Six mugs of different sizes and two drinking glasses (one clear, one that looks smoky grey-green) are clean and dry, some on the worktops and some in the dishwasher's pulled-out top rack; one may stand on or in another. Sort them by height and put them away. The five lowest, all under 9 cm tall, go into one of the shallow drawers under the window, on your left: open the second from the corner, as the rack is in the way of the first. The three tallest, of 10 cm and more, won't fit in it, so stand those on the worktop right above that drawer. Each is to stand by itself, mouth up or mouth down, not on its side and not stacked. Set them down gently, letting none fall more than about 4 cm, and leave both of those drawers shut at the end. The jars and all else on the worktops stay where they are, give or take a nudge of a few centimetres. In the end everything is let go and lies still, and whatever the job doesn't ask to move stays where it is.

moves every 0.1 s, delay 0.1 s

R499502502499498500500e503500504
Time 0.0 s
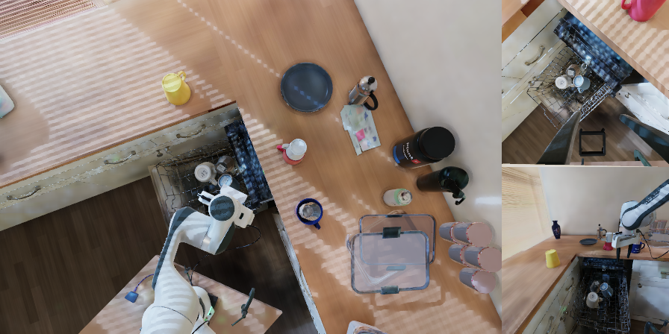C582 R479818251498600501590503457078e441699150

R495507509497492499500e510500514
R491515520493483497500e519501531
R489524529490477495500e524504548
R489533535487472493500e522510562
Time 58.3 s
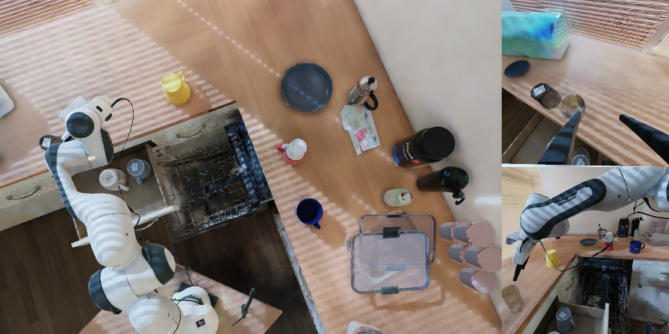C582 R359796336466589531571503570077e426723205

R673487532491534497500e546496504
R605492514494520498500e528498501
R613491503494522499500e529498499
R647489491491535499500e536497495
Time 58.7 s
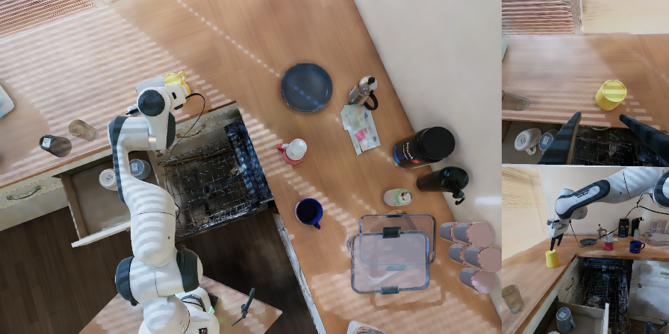C582 R419791348481593533593506535077e443721206

R634490490493525498500e534498495
R628486475494523500500e535497492
R623488461493534499500e529496488
R614491464494524498500e527497489
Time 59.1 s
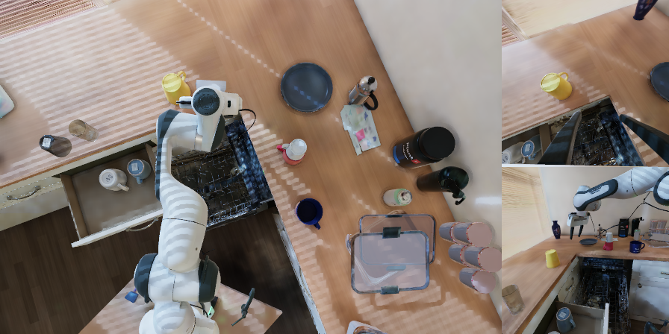C582 R475787341497596528599506490077e455721204

R610486453495521501500e529497487
R589488449494528500500e521498488
R619486427493530498500e528497482
R594486435496522501500e525497482
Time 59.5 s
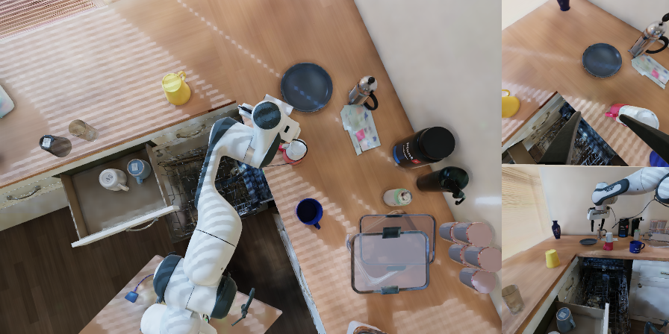C582 R526781319509598518587501450077e466719199

R535494470498512501500e509499492
R502499496499504500500e500501500
hold
hold
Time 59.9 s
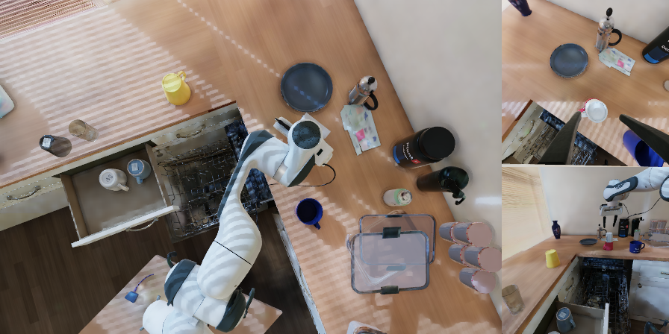C582 R543778306511598514578500437077e472718194

hold
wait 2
R500507500500504500500
R500513500500508500500
R501520500500512500500
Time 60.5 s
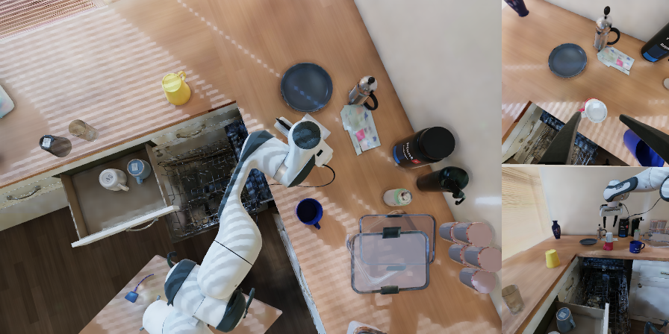C582 R544780306511599513575500434077e472718195

R501522499500514500500
R502523499499512499500
R501523500499510499500
R501522501500506499500
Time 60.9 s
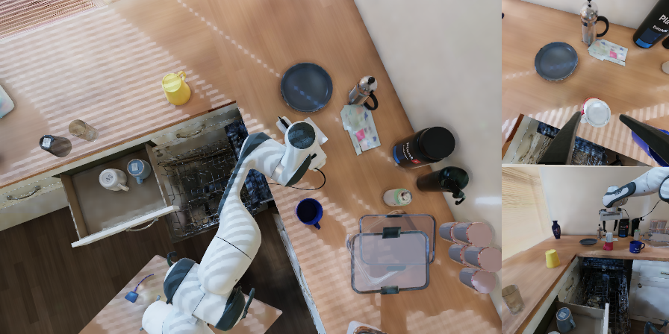C582 R544789305513599510562500422077e471719195

R501522500
R502519499
R501514500
R501506501500501500460
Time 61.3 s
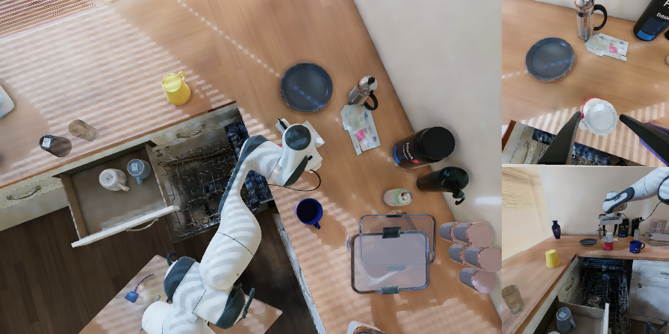C582 R544798305514599510560500420077e471719196

R501502500500501500460
R500500500500500500460
R500500500500500500460
R501500500500500500460
